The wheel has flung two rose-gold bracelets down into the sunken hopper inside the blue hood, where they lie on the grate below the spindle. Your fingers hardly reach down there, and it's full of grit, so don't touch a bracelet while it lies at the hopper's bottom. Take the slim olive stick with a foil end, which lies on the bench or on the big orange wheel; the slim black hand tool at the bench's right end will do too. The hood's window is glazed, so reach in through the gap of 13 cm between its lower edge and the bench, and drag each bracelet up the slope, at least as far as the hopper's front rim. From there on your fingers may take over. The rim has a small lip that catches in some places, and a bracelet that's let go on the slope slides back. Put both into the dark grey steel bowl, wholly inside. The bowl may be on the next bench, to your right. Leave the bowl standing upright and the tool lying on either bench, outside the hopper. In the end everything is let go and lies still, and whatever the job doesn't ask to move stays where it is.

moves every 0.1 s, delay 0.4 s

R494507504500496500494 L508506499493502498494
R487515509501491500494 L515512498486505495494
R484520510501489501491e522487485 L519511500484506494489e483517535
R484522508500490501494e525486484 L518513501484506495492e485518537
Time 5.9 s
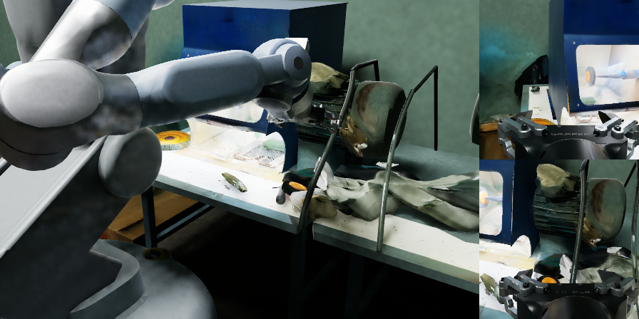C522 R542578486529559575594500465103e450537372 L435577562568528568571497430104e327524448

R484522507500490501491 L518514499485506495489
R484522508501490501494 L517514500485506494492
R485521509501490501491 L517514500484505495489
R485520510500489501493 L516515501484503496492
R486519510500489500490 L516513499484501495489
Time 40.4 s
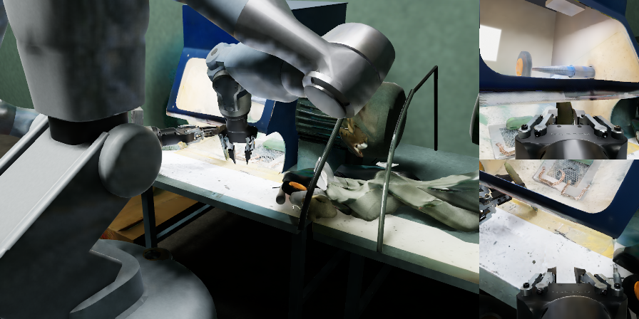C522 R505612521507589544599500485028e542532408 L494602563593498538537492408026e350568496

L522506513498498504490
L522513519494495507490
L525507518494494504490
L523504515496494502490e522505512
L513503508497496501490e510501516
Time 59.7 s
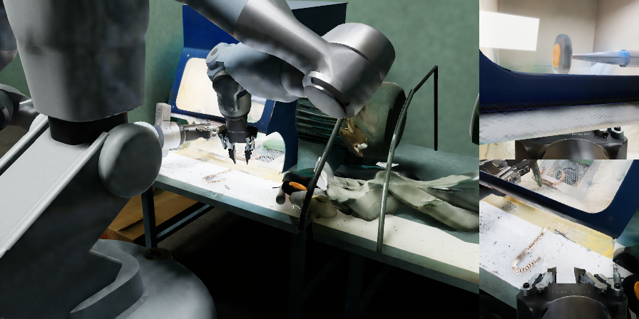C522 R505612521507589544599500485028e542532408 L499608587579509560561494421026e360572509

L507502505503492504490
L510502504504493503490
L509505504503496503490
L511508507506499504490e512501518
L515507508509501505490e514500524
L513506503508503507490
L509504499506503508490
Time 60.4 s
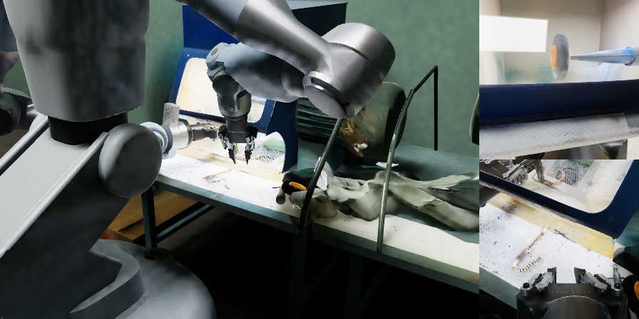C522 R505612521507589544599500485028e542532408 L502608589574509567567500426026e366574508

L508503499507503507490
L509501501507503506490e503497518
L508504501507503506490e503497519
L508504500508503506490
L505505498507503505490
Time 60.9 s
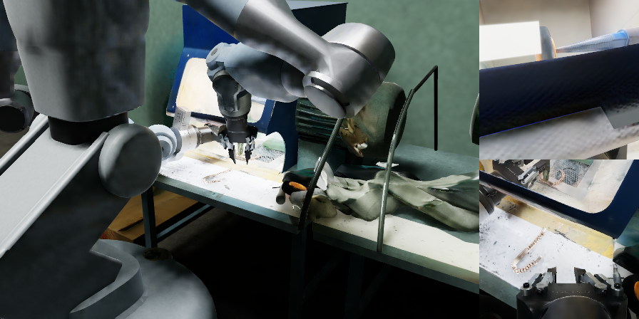C522 R505612521507589544599500485028e542532408 L508610591574509566565516425026e370574515

L502505497506503503490
L501505497506503502490
L501505498506503502490
L502506499505503504490e500497513
L501508499503502505490e499496514
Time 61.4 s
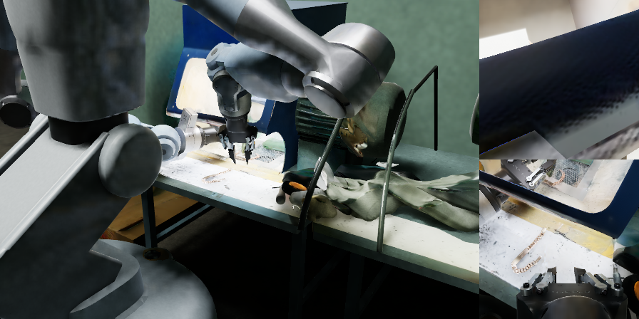C522 R505612521507589544599500485028e542532408 L512611590577508563559530425026e372573521

L502508499503502505490
L501506498502502503490
L499504500
L499503500
hold
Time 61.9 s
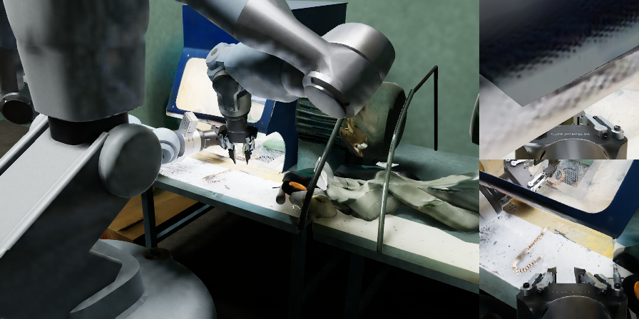C522 R505612521507589544599500485028e542532408 L513613589580507560553539425026e372572525

hold
hold
hold
hold
hold
L500502501499496501490
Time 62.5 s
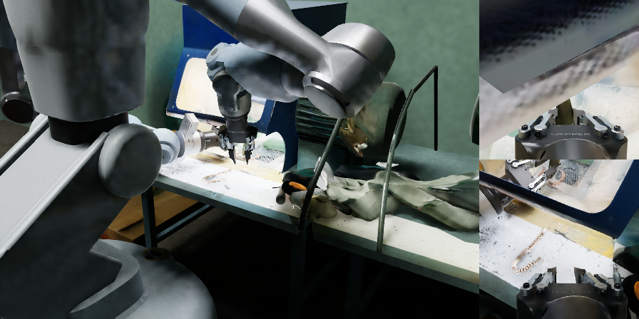C522 R505612521507589544599500485028e542532408 L513614589580508559551541425026e372572526

L502504502498493502490
L498501500493496496490
L490496503489501489490
L487497506490499491490
L490499505493495495490
L495499500492496495490
L495499499490497494490e496500498
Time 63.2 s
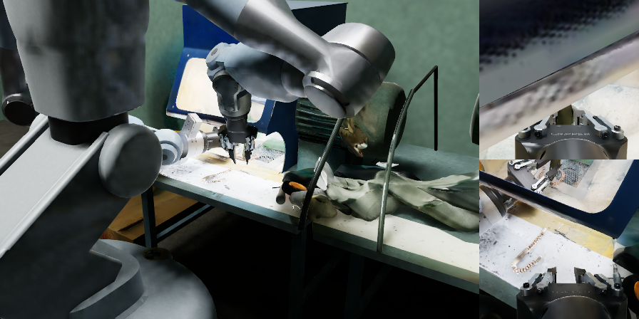C522 R505612521507589544599500485028e542532408 L513615589578509562556534424026e373573524

L497500497489498494490e495499499
L500500493489499494490
L501500490490501495490
L500500489492502496490
L501497488496503497490
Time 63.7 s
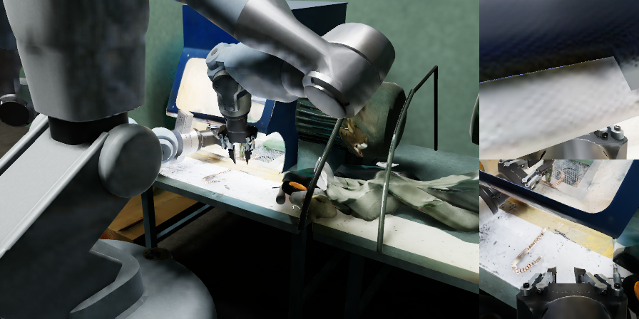C522 R505612521507589544599500485028e542532408 L509614591576510565563514424026e370573522

L502496486499505499490
L502495485499505499490
L502495486498505498490
L503495487497505498490e493497506
L502495488497504498490e493496506
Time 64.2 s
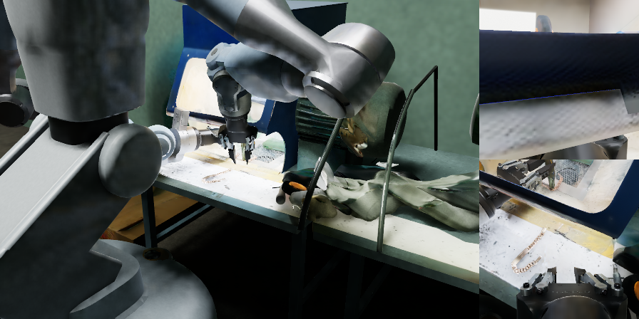C522 R505612521507589544599500485028e542532408 L510613587579512561561501421026e368572521

L503495486497505498490
L504495486497506498490
L503495486499506499490
L503495485500506499490
L504495484500506499490
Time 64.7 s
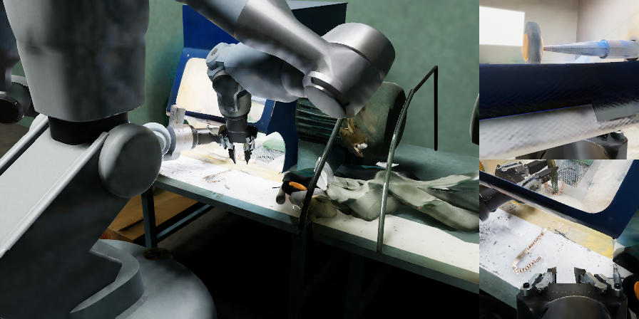C522 R505612521507589544599500485028e542532408 L511611581584512553554496416026e364571523

L504495485500506499490
L504495484500506499490
L503495485500506499490
L503495485500504499490
L503495485500502498490
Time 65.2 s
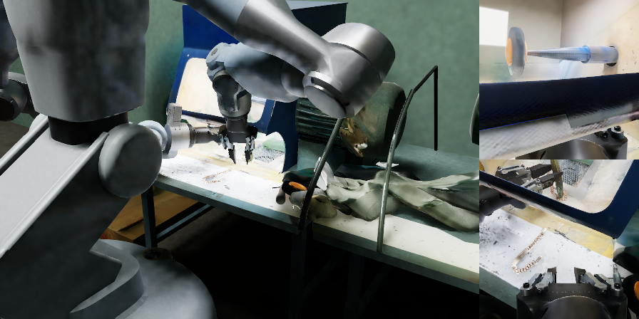C522 R505612521507589544599500485028e542532408 L512608574589511544545495411026e361569524

L503494484500502498490
L503495484500502498490
L501494485500503497490
L499495485500503496490
L496495487501503497490e495500493
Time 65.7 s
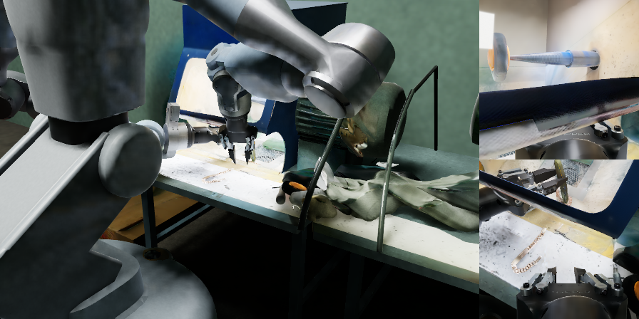C522 R505612521507589544599500485028e542532408 L514606567592508538538495408026e360569525

L492497489502503498490
L493497490503502499490
L497497490504502501490
L499496489505502501490
L499497489506502501490
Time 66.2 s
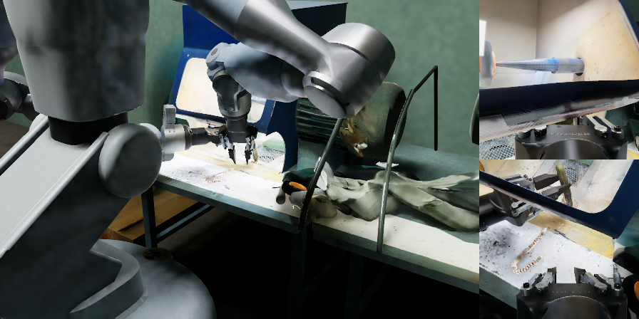C522 R505612521507589544599500485028e542532408 L513603560594503533533495406026e359569523

L498499488507502500490
L498500488507503499490
L497503489507503500490
L496505490508502501490
L496506489508502501490
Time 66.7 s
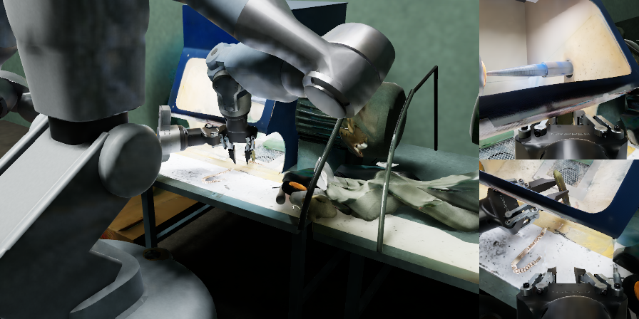C522 R505612521507589544599500485028e542532408 L512602556595500530530505405026e356568523

L496507489508503501490
L496508490506503503490
L495508492505502504490
L495508494504502504490
L495509493502502504490
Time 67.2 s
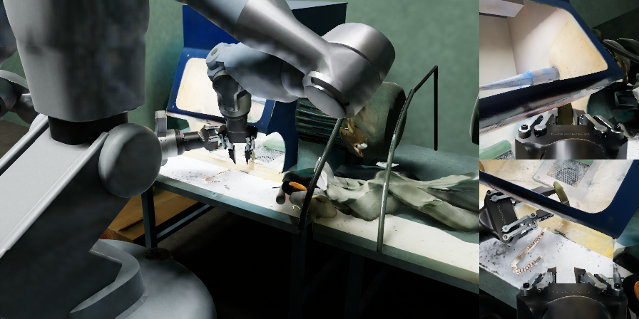C522 R505612521507589544599500485028e542532408 L511601550597495525525519405026e356568523

L492507493500501504490
L489507492498501503490
L485505487500503503490
L484501483502504502490
L485501479502505502490e485493496
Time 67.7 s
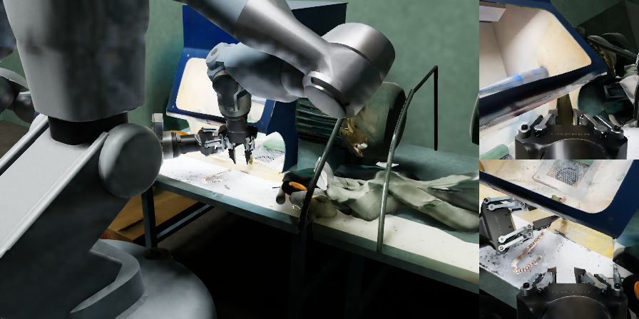C522 R505612521507589544599500485028e542532408 L509603546598498520520527406026e353566524

L487501477501506502490
L490500478498506502490
L492499480496506501490
L495498482496505500490
L496497486498504500490
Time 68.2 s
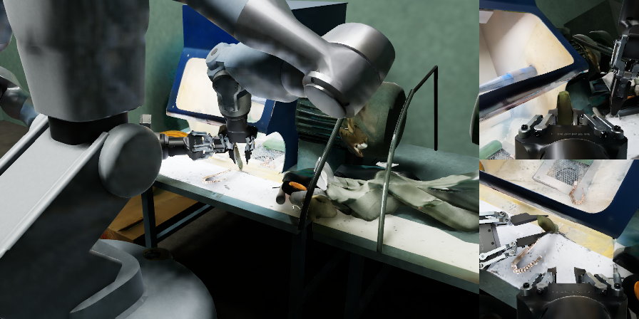C522 R505612521507589544599500485028e542532408 L502605538599502514513530405026e347563524

L498491494500502498490
L500485501502500496490
L488482506503496495490
L476481509503494494490
L468490510502493497490
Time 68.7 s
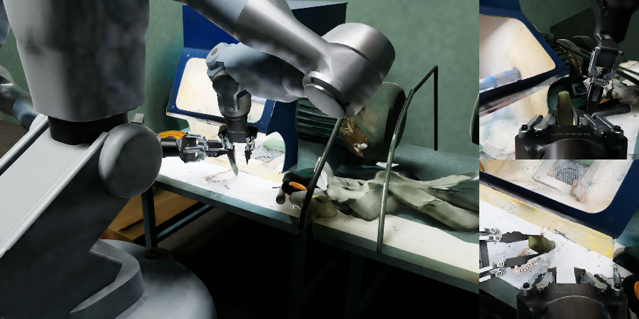C522 R505612521507589544599500485028e542532408 L499604530600503505504526404026e343561525

L470497512502493500490e477487489
L478499509501495501490e483490490
L484499508496498501490
L485498508493500500490
L491498506496500500490
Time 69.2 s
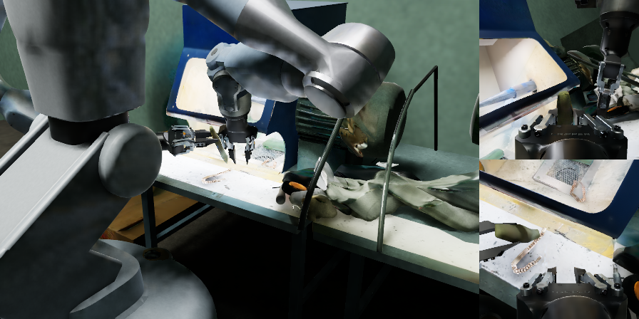C522 R505612521507589544599500485028e542532408 L490598534599496513513531406026e337557524

L492498504497500500490
L491498504496500500490
L490499505497499500490
L493498503
L494498503497499500490
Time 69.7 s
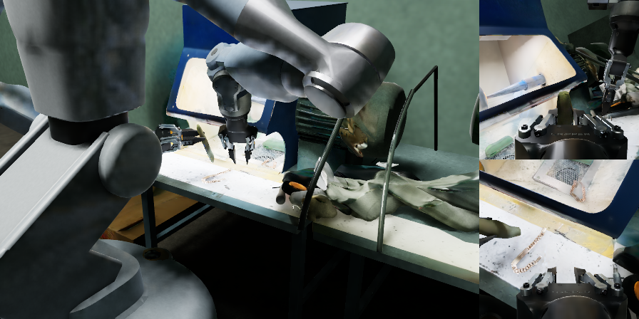C522 R505612521507589544599500485028e542532408 L482598538599498515515526405026e331552523

L493498505497499500490
L493497504
L494498503498500500490
L497498502
L500498500
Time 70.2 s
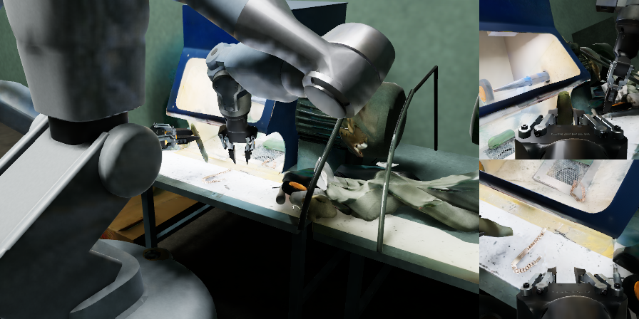C522 R505612521507589544599500485028e542532408 L478598540599500516516521404026e328549524

L501498500
L500498500
L500498500
hold
hold
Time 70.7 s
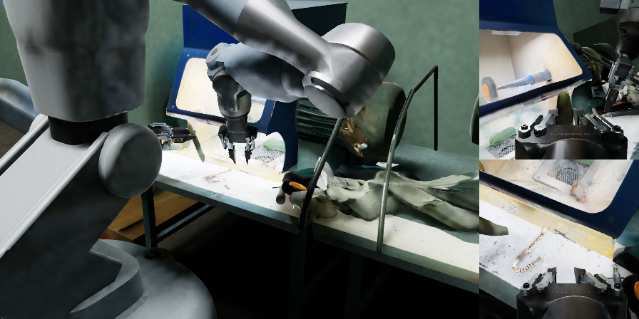C522 R505612521507589544599500485028e542532408 L476598540599500516516520403026e326547525

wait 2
L496501501497500506490
L492502502494500513490
L490499501493501514490
L491497500493502514490
L491500501493501514490
L492499501494501513490
L492501501494501512490
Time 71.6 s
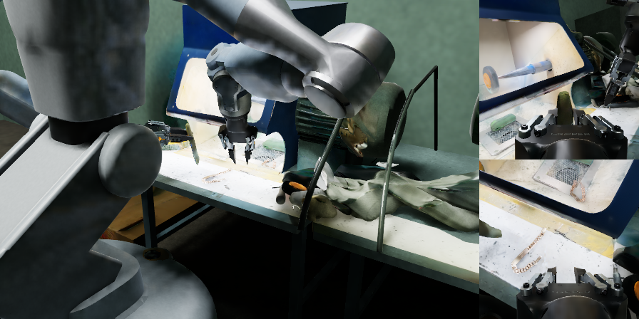C522 R505612521507589544599500485028e542532408 L473600541598513516514515402026e323542528

L493502502495501512490
L493504502495501512490
L493503503494501512490
L498505503497501510490
L505505503500500507490
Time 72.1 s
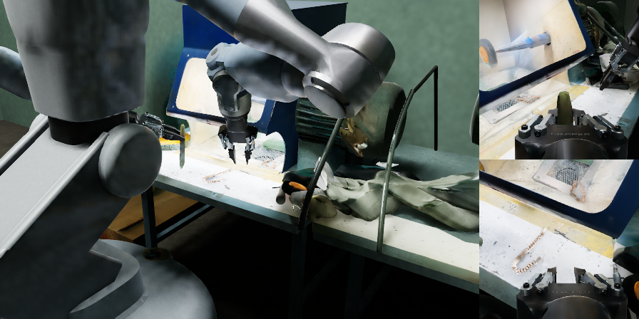C522 R505612521507589544599500485028e542532408 L468602542591539512511505401026e319531536

L506506500500500504490e505513495
L504505500
L506506502
L509506504
L511506505
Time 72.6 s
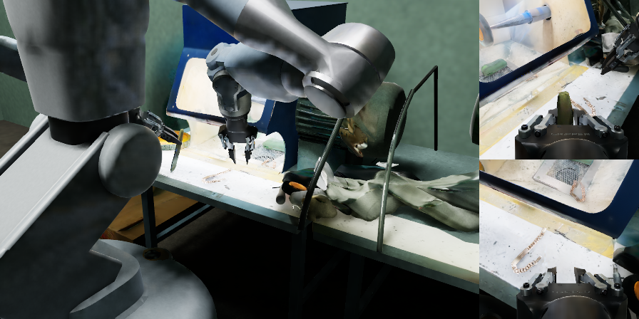C522 R505612521507589544599500485028e542532408 L467605543583555508509500400026e320529539

L511507504
L509507504
L507507503
L503500503500499500490
L498492503499498499490
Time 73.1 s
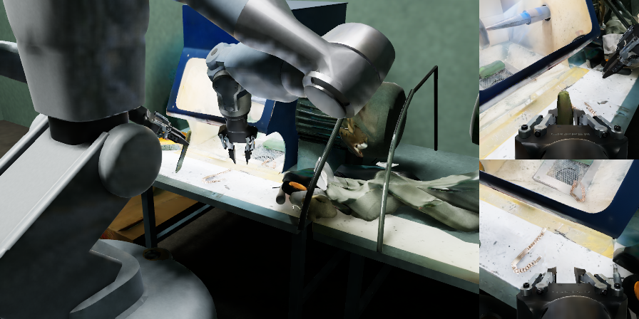C522 R505612521507589544599500485028e542532408 L472606543583555507509500400026e322535537

L494492505497495494490
L493494507496494490490
L487504508494492490490
L486506511494491489490
L485507510493490489490
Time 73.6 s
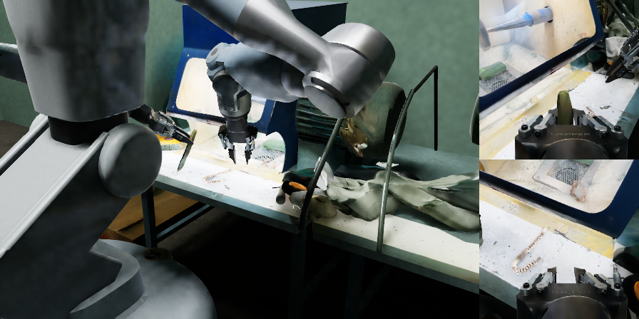C522 R505612521507589544599500485028e542532408 L474604545585553509511498401026e323537537

L486507509493490488490
L487506508493490488490e496508478
L486508509493491488490
L486506510493491488490
L486507510493490488490
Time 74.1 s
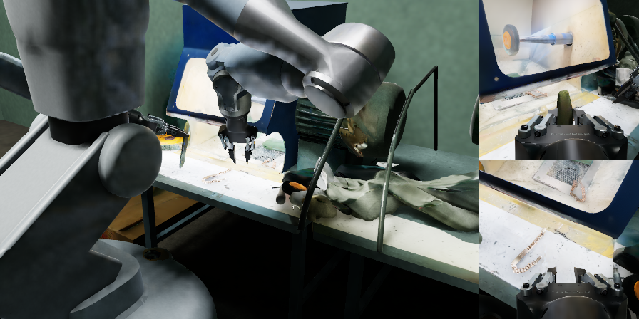C522 R505612521507589544599500485028e542532408 L469602549593533518524484404026e319535531

L488506508493491489490
L490507507494493491490
L492505506496494493490e503513472
L495504503498496496490e502511472
L493505504497496496490
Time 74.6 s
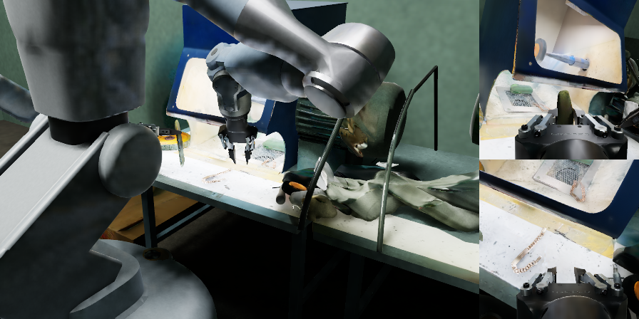C522 R505612521507589544599500485028e542532408 L464602554594513530533465412026e319540521

L493503506497495495490
L493504505497495494490e506511472
L494503504497496494490e507512467
L494506505497496498490
L497505502
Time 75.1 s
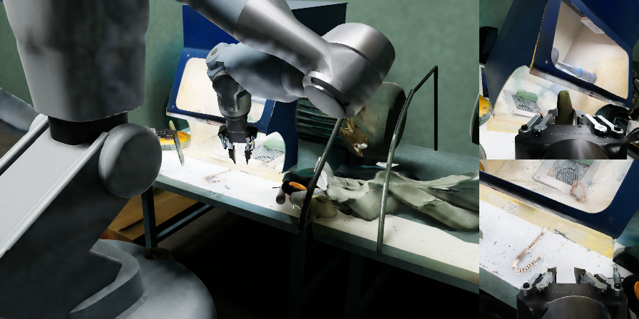C522 R505612521507589544599500485028e542532408 L460602556592503538535455418026e321545511

L500503500
hold
hold
hold
hold
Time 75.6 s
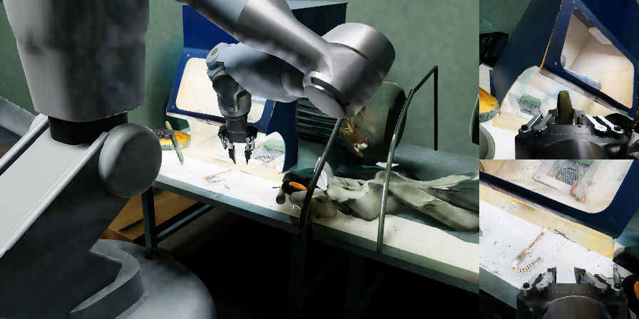C522 R505612521507589544599500485028e542532408 L458602557590499543536450422026e323549503

hold
L512503506500501500490
L525504511499502499490
L531503514e525524494
L531504514499501499490e526524492
L532502515501501500490
L534499514504501501490
L522498507503501501490
L514497500505501502490
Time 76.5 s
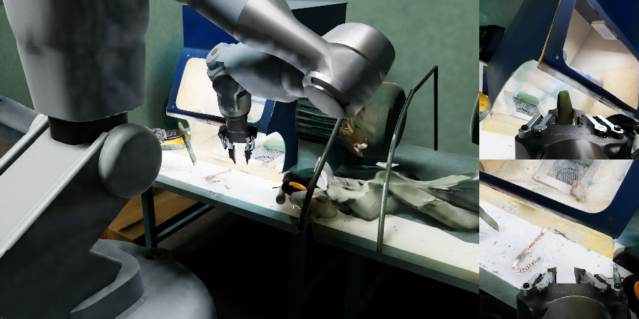C522 R505612521507589544599500485028e542532408 L468605561591499541535448422026e329555503

L513498498509501504490e509506494
L517495497510501503490e512508492
L516495499510499503490
L513496498510499504490
L511496495510500504490
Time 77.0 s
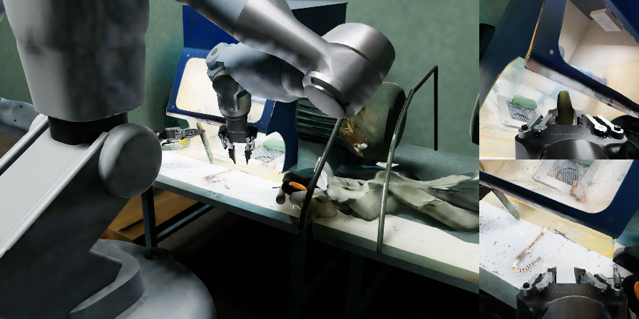C522 R505612521507589544599500485028e542532408 L480604565592499539535456417026e338561504

L514495495511501503490
L518494495512501503490
L519496496512500503490
L519498496512500504490
L522498498511501504490
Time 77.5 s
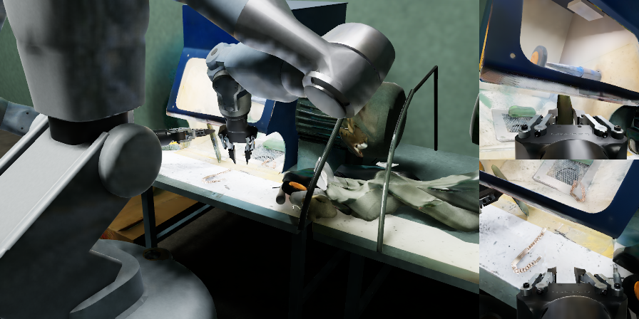C522 R505612521507589544599500485028e542532408 L487603563592499539537475411026e343565502

L524498500510501503490
L529500507506500503490e524511504
L532504511501500503490
L525501510
L523507512498499503490
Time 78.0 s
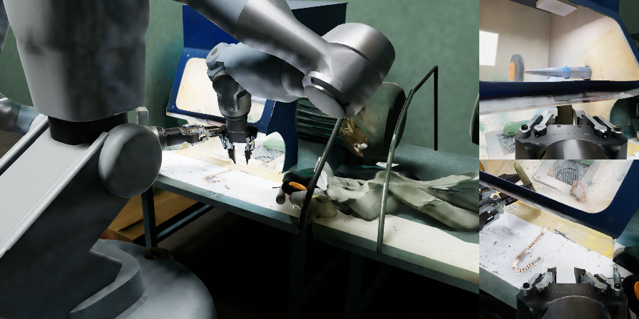C522 R505612521507589544599500485028e542532408 L497601562593497538538498407026e350568503

L527513514494497505490
L519506510496497503490
L518504510496497500490e516503514
L522510514494496499490e522503517
L531510510500496500490
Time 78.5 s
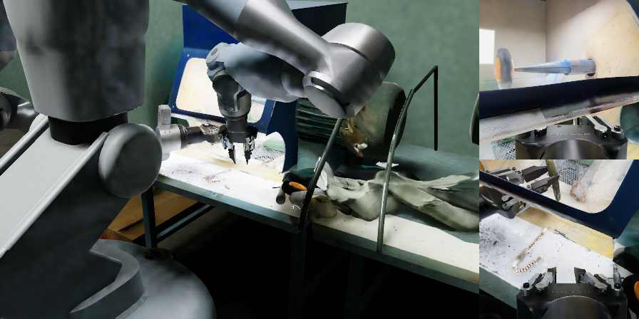C522 R505612521507589544599500485028e542532408 L511604568592502539539500408026e362573506

L530511504505496501490
L523510499505497501490
L508506497508501504490e503498521
L497502492511505507490e486494529
L499502494511506507490
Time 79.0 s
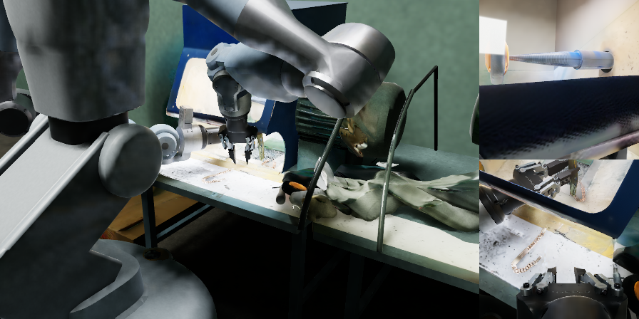C522 R505612521507589544599500485028e542532408 L523607574589505546546496411026e373575511

L507500494509504505490
L509502496509502505490
L508505497509502506490
L507505496507502505490e504497517
L505503498506502503490e503496518
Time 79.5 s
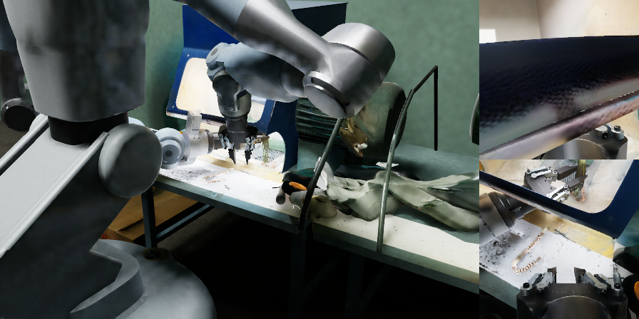C522 R505612521507589544599500485028e542532408 L526609572590505544543514411026e376574518

L504504497506502503490
L503504498507502504490
L504505497508502504490
L505504498508502504490
L504505498506502504490e503496513
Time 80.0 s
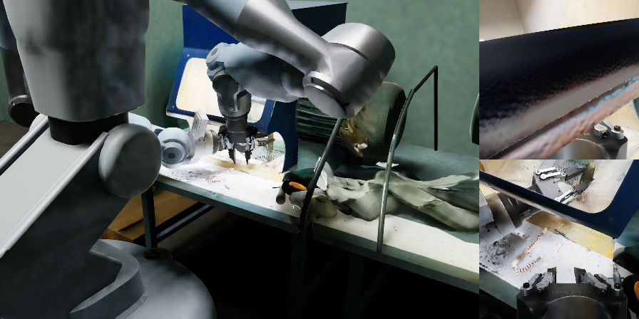C522 R505612521507589544599500485028e542532408 L530611570591507542538529412026e378573523

L503501499503501501490e502497511
hold
L499503500
hold
hold
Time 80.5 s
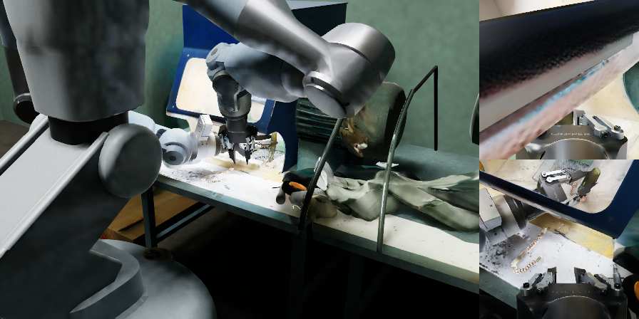C522 R505612521507589544599500485028e542532408 L532612569591508540533541415026e380573527

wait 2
L501507500501501503490
L503513499502501505490
L502510499501500504490
L501504498498500501490
L498499498496500498490
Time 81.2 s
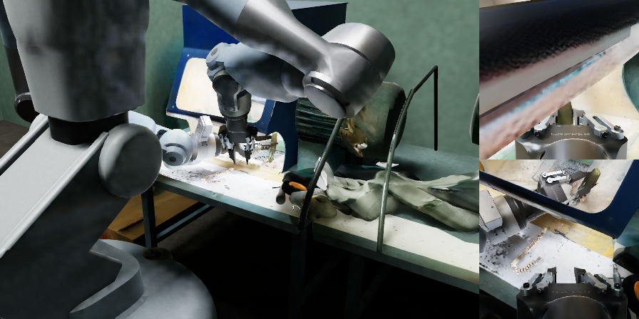C522 R505612521507589544599500485028e542532408 L532613569592508540533542416026e380572528

L495497499494500497490e494498504
L492497501493499496490e492498505
L492497503493498496490
L493496502492498496490
L492496502492499496490
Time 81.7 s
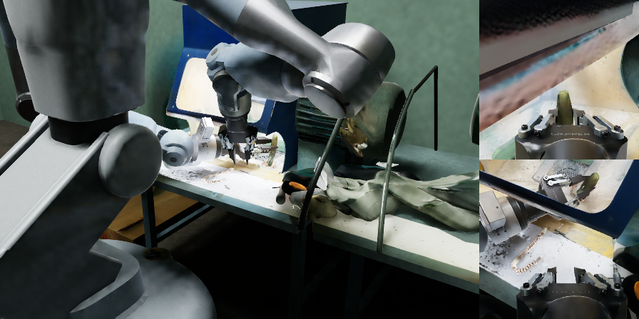C522 R505612521507589544599500485028e542532408 L532616570591511539532540414026e380572528

L489495504490499495490
L487494505489498495490
L488493504490498495490
L490494502490499496490
L492495501492499497490
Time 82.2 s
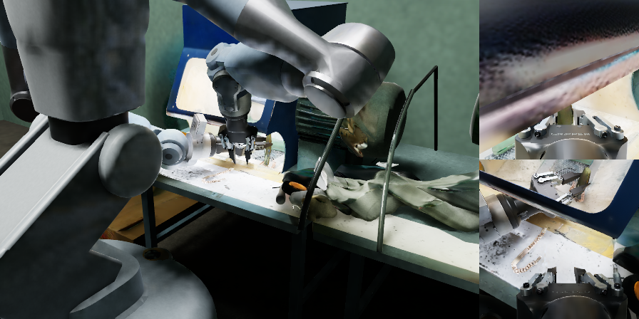C522 R505612521507589544599500485028e542532408 L527614571591510541537525411026e376572528

L493496499494499498490
L493495497493499498490e491498501
L492494497492499497490e490497501
L491493491493499497490
L491491486494498496490
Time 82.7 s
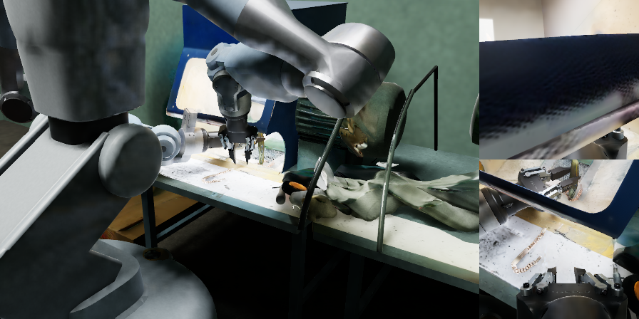C522 R505612521507589544599500485028e542532408 L522612574590510542541507409026e371571526

L491491484497499497490
L492492483
L492492483501504498490
L492491482501507497490
L490493485501506496490
